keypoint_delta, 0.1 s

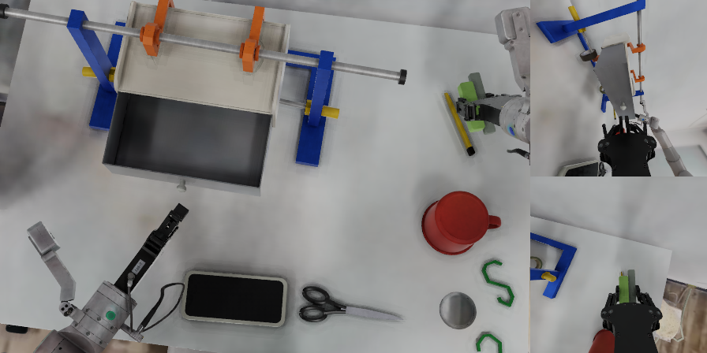R 335 1009 389, -12 86 49, 98 3 18, 37. L -124 962 200, 56 8 83, 17 -98 -3, 6. Camera 1100, 0 97 26, 100 0 0

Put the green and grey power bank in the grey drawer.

R459468473523501499448500489 L500500500499504500501496500
